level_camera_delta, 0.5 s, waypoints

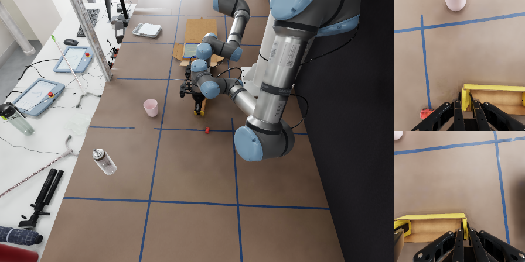R 33 994 989, 1 100 5, 15 -5 99, 10. L 6 993 827, -1 100 -5, 13 5 99, 23. Camera 1020, 0 82 57, 100 1 0

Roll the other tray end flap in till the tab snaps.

R500500500500500500490 L501501500500500500477
